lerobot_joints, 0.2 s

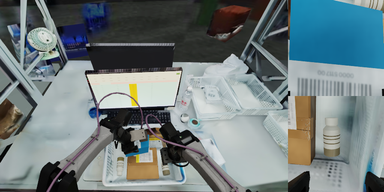R joints 27 73 60 -72 2 20, 196 -139 161, 10 1 -99, 12 -99 1, 57. L joints -26 88 71 -57 22 51, 265 35 170, 7 -44 -90, -98 -19 2, 60. Camera -55 -6 880, 68 0 -73, -1 -100 0
{"right_j1.pos": 26.6, "right_j2.pos": 73.0, "right_j3.pos": 60.5, "right_j4.pos": -72.4, "right_j5.pos": 2.2, "right_j6.pos": 19.8, "right_grip.pos": 63, "left_j1.pos": -25.6, "left_j2.pos": 88.0, "left_j3.pos": 70.6, "left_j4.pos": -57.3, "left_j5.pos": 21.7, "left_j6.pos": 50.7, "left_grip.pos": 67}

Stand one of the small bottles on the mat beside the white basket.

{"right_j1.pos": 28.4, "right_j2.pos": 73.9, "right_j3.pos": 57.0, "right_j4.pos": -68.4, "right_j5.pos": 3.3, "right_j6.pos": 21.9, "right_grip.pos": 62, "left_j1.pos": -20.3, "left_j2.pos": 81.4, "left_j3.pos": 70.8, "left_j4.pos": -63.6, "left_j5.pos": 22.3, "left_j6.pos": 50.7, "left_grip.pos": 60}
